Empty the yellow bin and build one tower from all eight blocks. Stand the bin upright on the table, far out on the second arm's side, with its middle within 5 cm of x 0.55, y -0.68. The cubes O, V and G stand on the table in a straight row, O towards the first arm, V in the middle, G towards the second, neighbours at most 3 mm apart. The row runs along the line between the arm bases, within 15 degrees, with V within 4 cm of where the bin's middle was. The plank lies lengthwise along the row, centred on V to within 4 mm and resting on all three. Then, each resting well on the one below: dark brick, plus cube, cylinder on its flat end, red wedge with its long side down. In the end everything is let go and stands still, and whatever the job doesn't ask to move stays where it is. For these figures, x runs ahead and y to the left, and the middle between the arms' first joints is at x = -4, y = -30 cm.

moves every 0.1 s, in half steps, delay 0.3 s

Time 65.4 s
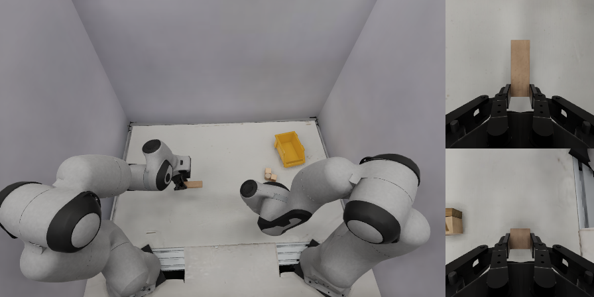C557 R556785345538593502503501400028e588630306 L458764375523597502503502400028e410627294

R497518497
R497514497
R496510499
R496508499
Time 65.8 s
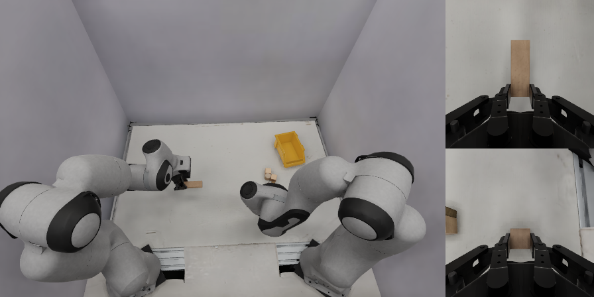C557 R556787344537593501503500400028e586631307 L458764375523597502503502400028e410627294

R496506501
R496506501
R496506501
R496506499
R498504499
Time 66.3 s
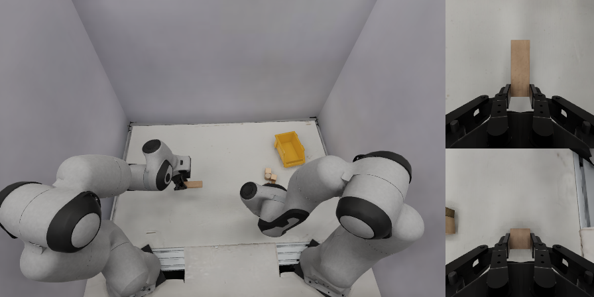C557 R556788344538593501503500400028e585631308 L458764375523597502503502400028e410627294

hold
hold
hold
hold
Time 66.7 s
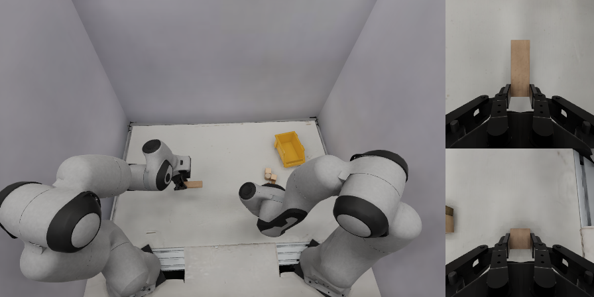C557 R555789344538592501503500400028e584631309 L458764375523597502503502400028e410627294

hold
hold
R500498500502500501522
R500498500502500501522
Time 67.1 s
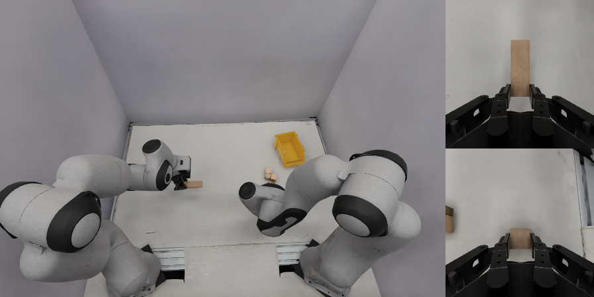C557 R555789344538592501503500400028e584631309 L458764375523597502503502400028e410627294

R501498498500500500522
R501498498500500500514
R502498499500500500506
hold
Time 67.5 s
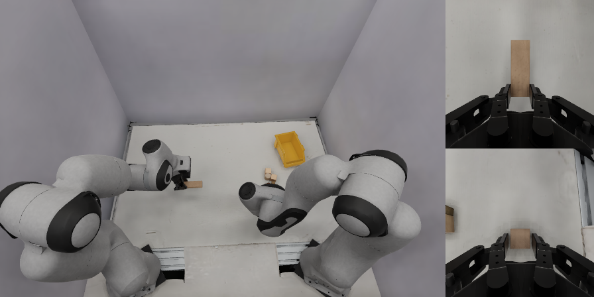C557 R555789344538592501503500400040e584631309 L458764375523597502503502400028e410627294

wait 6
R494480498
R486460498
R479436501
R474418504
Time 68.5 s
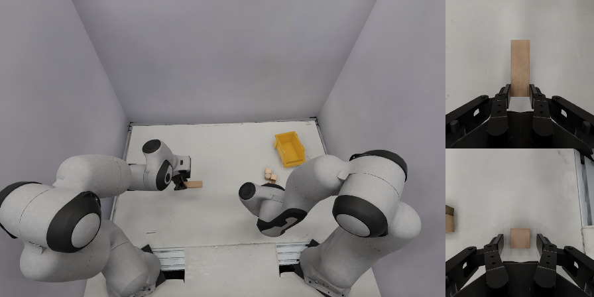C557 R555789344538593501503500400050e584631309 L458764375523597502503502400028e410627294

R477422531496494499500
R483434558496490499500
R492454564494490498500
R500478579494490498500
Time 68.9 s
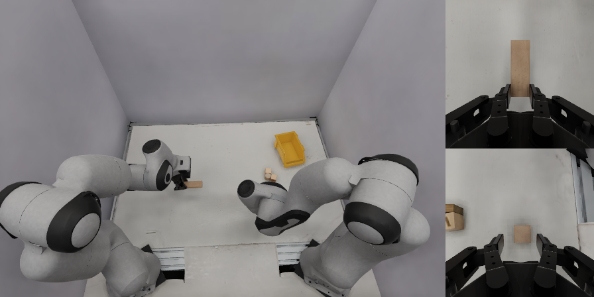C557 R553782345537593503503502400050e588630305 L458764375523597502503502400028e410627294

R506494588493488496500
R508506597495486495500
R505512576496488493500
R500522570496488493500
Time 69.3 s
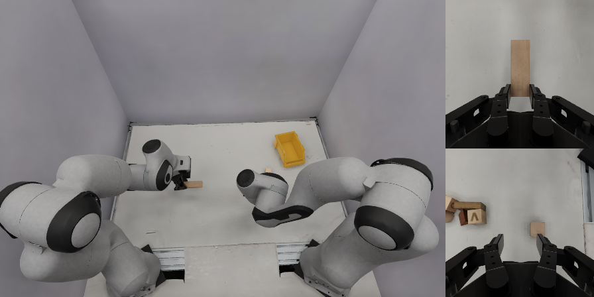C557 R550774354535593505507502400050e592629302 L458764375523597502503502400028e410627294

R498530564495488495500
R496532563495488497500
R496534561495490497500
R496532555497492497500
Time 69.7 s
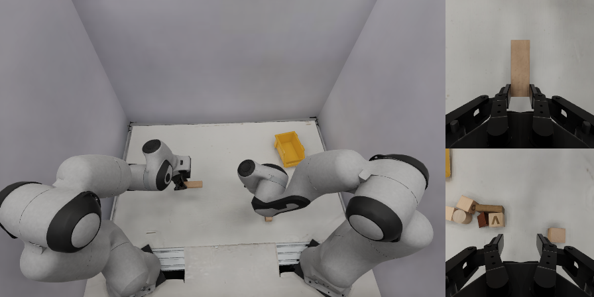C557 R552774364536593506511502401050e590630306 L458764375523597502503502400028e410627294

R495528544497492497500
R493528535496494499500
R494528530496494499500
R495530528498494499500
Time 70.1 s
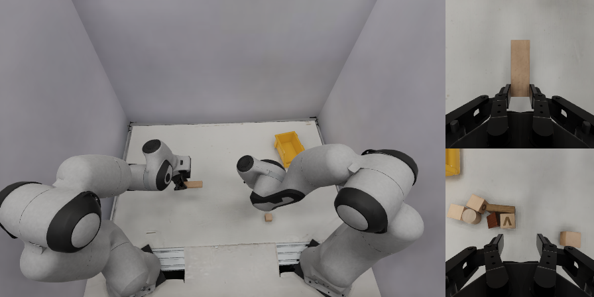C557 R552777370537593507514501401050e587631311 L458764375523597502503502400028e410627294

R497532526498494499500
R497532526498494499500
R496528522
R495524519
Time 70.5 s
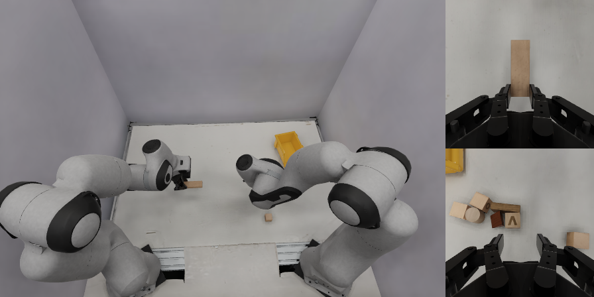C557 R552779373537593507516501401050e585632313 L458764375523597502503502400028e410627294

R495518517
R495516517
R495514517
R496512515
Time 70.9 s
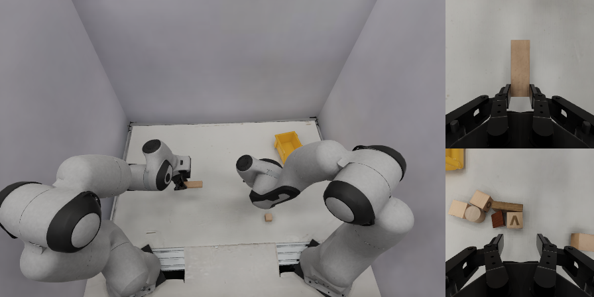C557 R552781374537593507517501401050e583633315 L458764375523597502503502400028e410627294

R496512514
R497510510
R497506503
hold
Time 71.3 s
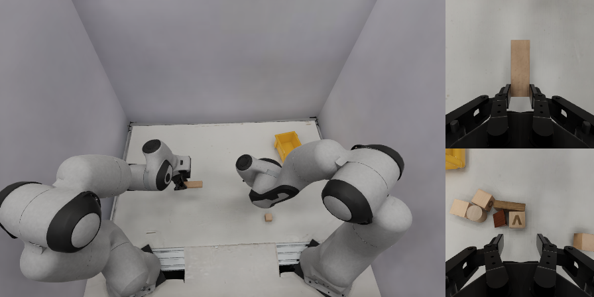C557 R552782375537593507517501401050e582633316 L458764375523597502503502400028e410627294

R497498497
R497496495
R499496496
R501496498
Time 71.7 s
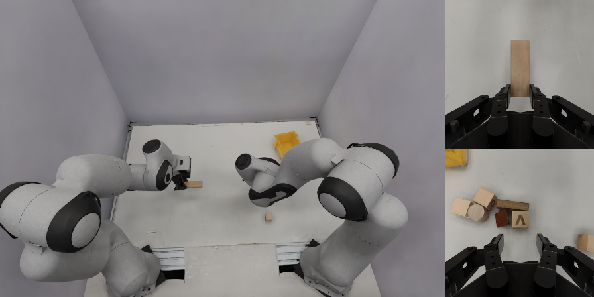C557 R552783376537593507518500402050e581634318 L458764375523597502503502400028e410627294

R502496499
R502496499
R502496499
R501496498
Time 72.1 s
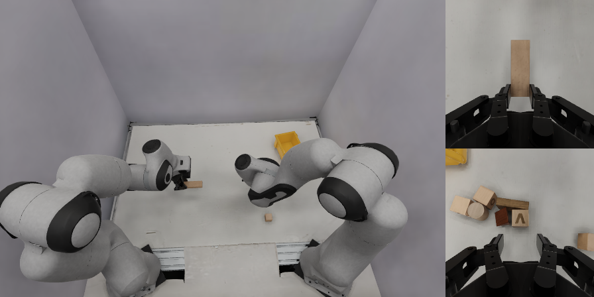C557 R551783376537593507518500402050e581634318 L458764375523597502503502400028e410627294

R501496498
R501496498
R501496496
R503498497
R503498497
R503500495
R503500495
R503500497
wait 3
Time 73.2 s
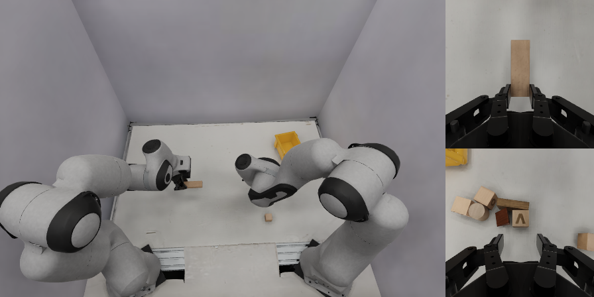C557 R551783376537593507518500402050e581634318 L458764375523597502503502400028e410627294

R504512499
R506524500
R510538501500502500495
R509548504500502500495
R511552507
R514550510
R517540513
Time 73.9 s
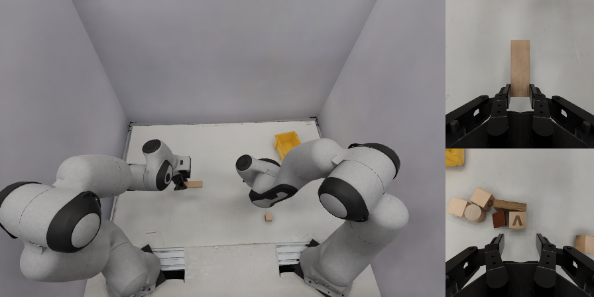C557 R552784375537593506518499402046e581634318 L458764375523597502503502400028e410627294

R521528514
R521520516
R519516515
R515514512
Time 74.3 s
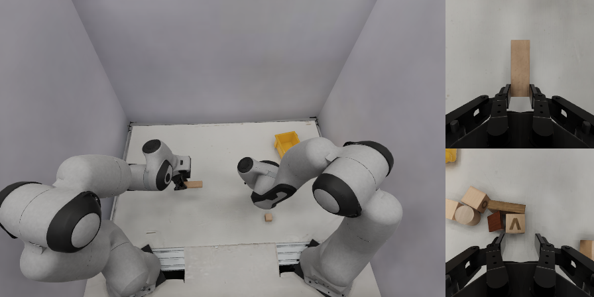C557 R555789375538592506518499402045e579636321 L458764375523597502503502400028e410627294

R516512510
R516512510
R514510510
R510510511
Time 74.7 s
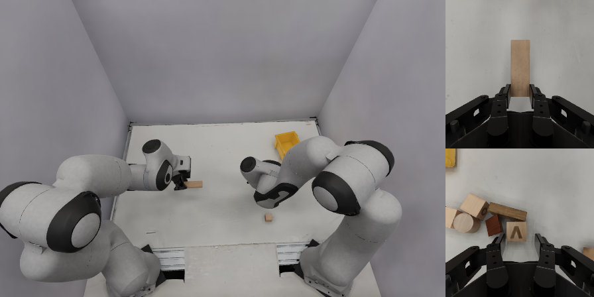C557 R558789376538592506517499402045e579636322 L458764375523597502503502400028e410627294

R506508510
R502508509
R500508508
R500508508
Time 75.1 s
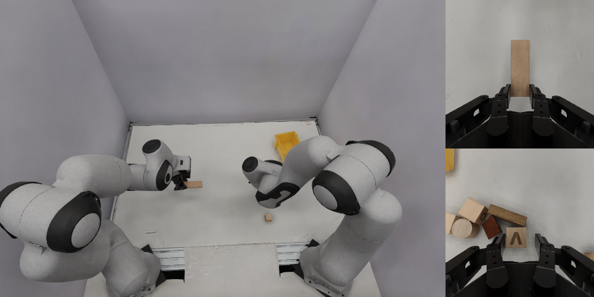C557 R560790376538592505517499401045e580636322 L458764375523597502503502400028e410627294

R500508508
R500508506
R501506504
R499506502
R498506499
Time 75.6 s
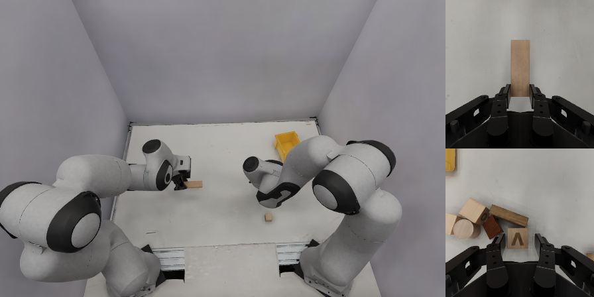C557 R560790377537593506517500402045e580636322 L458764375523597502503502400028e410627294

R498504499
R498504499
hold
hold
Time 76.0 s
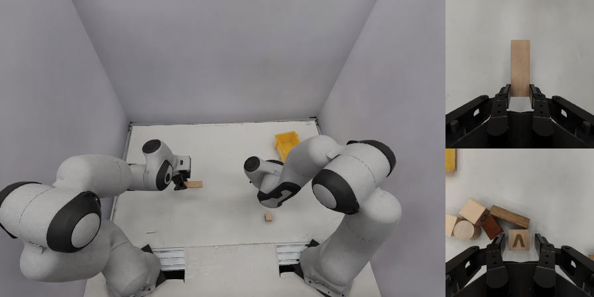C557 R560790377537593506517500402045e580636322 L458764375523597502503502400028e410627294

R497498503
R497498503
R497498503
hold
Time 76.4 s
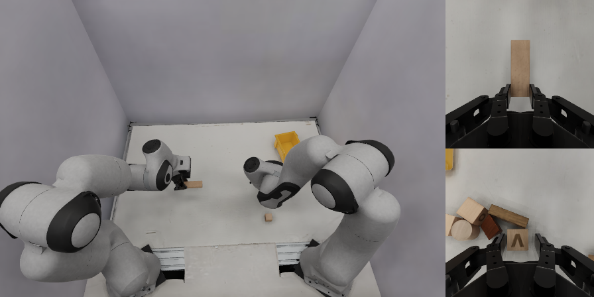C557 R560791377537593506517500402045e579637323 L458764375523597502503502400028e410627294

hold
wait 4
R502500499500500500460
R502500499500500500460
R502500499500500500460
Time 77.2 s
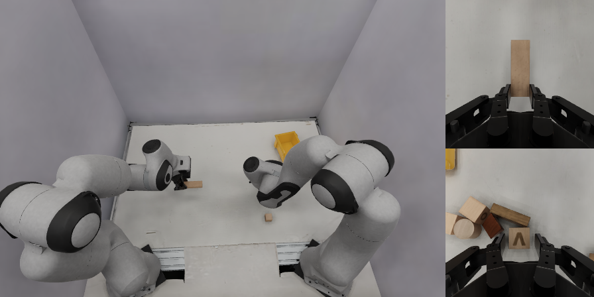C557 R560791377537593507517500402045e579637323 L458764375523597502503502400028e410627294

R502500499500500500468
R502500499500500500472
R502500499500500500472
R502500499500500500472
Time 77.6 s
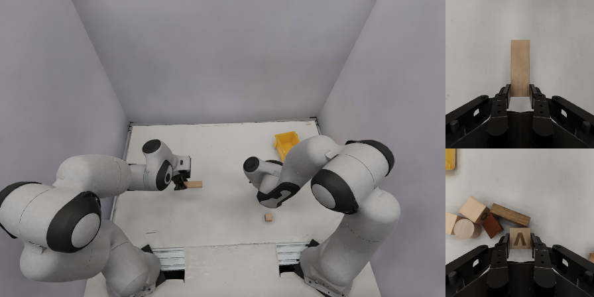C557 R560791377537593507517500402028e579636322 L458764375523597502503502400028e410627294

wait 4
R500478500
R500454500
R497420497
R495388495
R480390466498502501490
R467404436496504501490
R461428413495506503490
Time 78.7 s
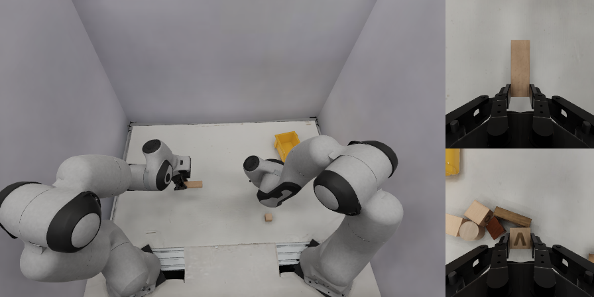C557 R560787378538592507517501401028e581635320 L458764375523597502503502400028e410627294

R458458398494508500490
R459478394496510501490
R460490392496512501490
R472494416496510501490
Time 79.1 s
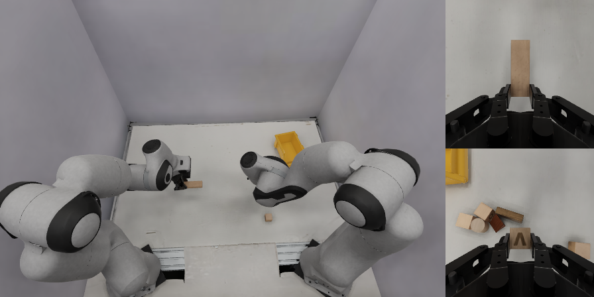C557 R556775373538592507515502401028e588631311 L458764375523597502503502400028e410627294

R472498418496512501490
R470502418496514501490
R464508408496514501490
R468520409496512499490
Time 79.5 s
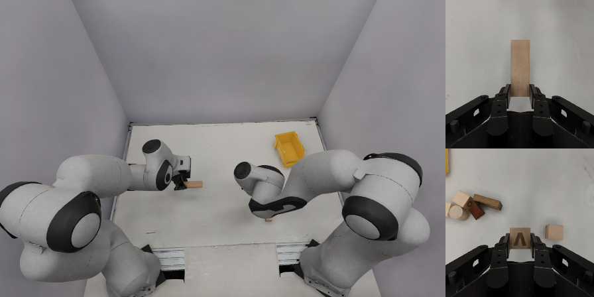C557 R549775361538592506511501401028e589630306 L458764375523597502503502400028e410627294

R474530419496512499490
R484528442496510499490
R493536463496508501490
R498540477497506503490
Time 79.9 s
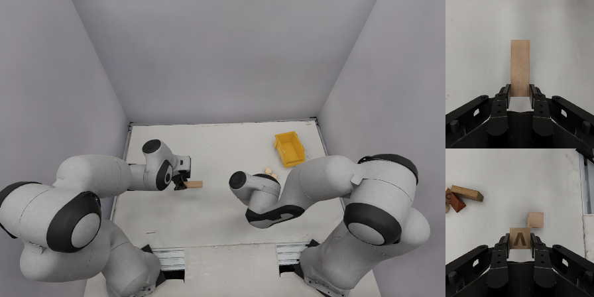C557 R545777350538593504506501400028e587630305 L458764375523597502503502400028e410627294

R498538483497504503490
R501536488
R502532492
R503528497
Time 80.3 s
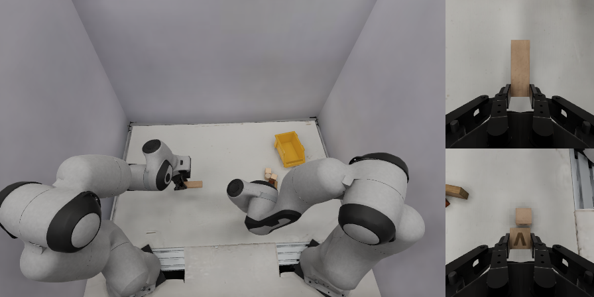C557 R545782345539592502504501400028e584631306 L458764375523597502503502400028e410627294

R502524501
R503520503
R503518503
R503520503
